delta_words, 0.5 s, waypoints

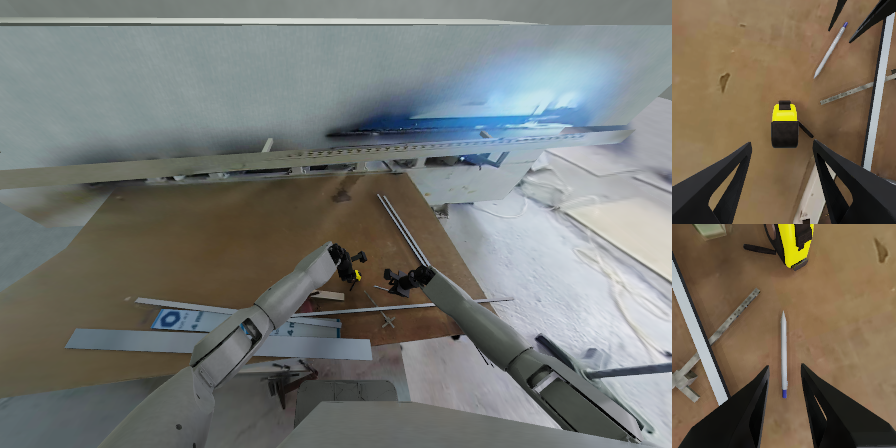R 263 876 357, -44 89 14, 31 1 95, 38. L 68 820 415, 38 92 10, 22 1 -98, 73. Base. Camera 912, 0 76 65, 100 0 0

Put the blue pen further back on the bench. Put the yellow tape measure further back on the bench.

R left 7 down 22 near 1 ccw 1 close 4 L right 3 down 52 near 7 tipnear 1 ccw 2 close 3 B500500500
